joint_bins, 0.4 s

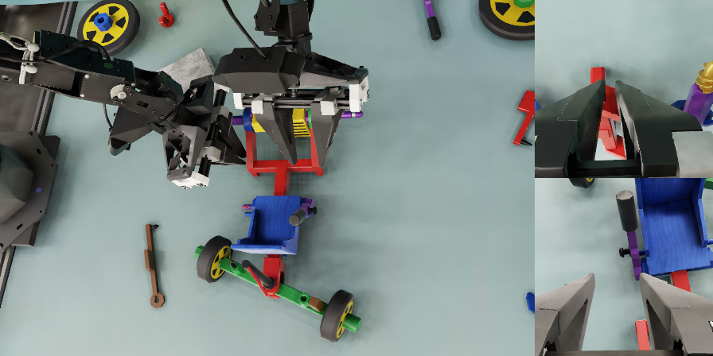R joints -20 20 6 42 84 -115, 8 -65 131, -69 1 -72, 11 99 -10, 30. L joints 10 10 33 -24 25 -146, 46 56 42, -7 -40 -92, 100 -6 -5, 6. Camera -244 -205 707, 34 29 -89, 10 -96 -27

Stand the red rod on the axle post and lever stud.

120 115 145 107 120 174 151 128 128 128 128 128 128 21
